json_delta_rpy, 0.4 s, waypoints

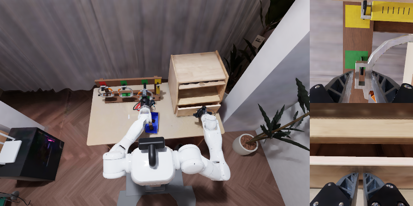R 447 -415 123, 76 3 -65, 5 -100 0, 7. L 601 41 237, 100 -2 -1, -2 -5 -100, 26. Camera -148 -15 1333, 50 -2 -87, -6 -100 -1

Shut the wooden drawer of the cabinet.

{"right": {"position": {"x": 31.9, "y": 2.3, "z": 2.5}, "rotation": {"roll": 0.0, "pitch": -0.3, "yaw": 0.3}}, "left": {"position": {"x": 0.3, "y": 0.2, "z": 1.2}, "rotation": {"roll": 0.2, "pitch": -0.2, "yaw": -0.1}, "grip": 0.00}}
